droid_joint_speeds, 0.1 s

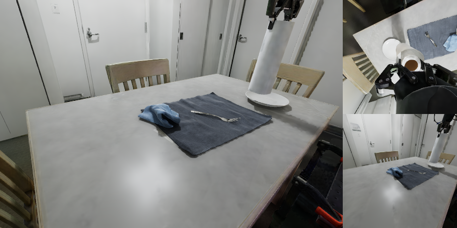R joints 12 -3 -41 -119 -1 118 -8, 479 -257 330, 2 0 -100, 37 93 1, 62. Camera 188 516 310, 67 -58 -46, -64 -77 5

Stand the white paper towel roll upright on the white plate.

[-0.16, 0.21, -0.13, 0.18, 0.16, -0.04, -0.16, 0.76]
